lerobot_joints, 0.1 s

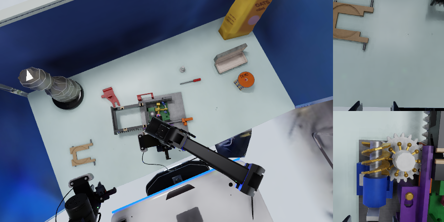R joints 40 111 96 -62 -9 -37, 306 -11 111, 5 25 -97, 98 -21 0, 35. L joints -9 56 61 -66 -5 -9, 230 273 194, 47 -1 -89, -1 -100 0, 28. Camera 284 -35 968, 14 -6 -99, -37 -93 0
{"right_j1.pos": 40.5, "right_j2.pos": 111.3, "right_j3.pos": 95.9, "right_j4.pos": -62.2, "right_j5.pos": -9.4, "right_j6.pos": -37.4, "right_grip.pos": 40, "left_j1.pos": -9.4, "left_j2.pos": 56.2, "left_j3.pos": 60.9, "left_j4.pos": -65.8, "left_j5.pos": -4.5, "left_j6.pos": -9.2, "left_grip.pos": 32}

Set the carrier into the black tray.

{"right_j1.pos": 40.2, "right_j2.pos": 109.4, "right_j3.pos": 93.8, "right_j4.pos": -61.3, "right_j5.pos": -8.8, "right_j6.pos": -36.0, "right_grip.pos": 40, "left_j1.pos": -6.5, "left_j2.pos": 57.4, "left_j3.pos": 60.2, "left_j4.pos": -64.2, "left_j5.pos": -2.8, "left_j6.pos": -6.2, "left_grip.pos": 32}
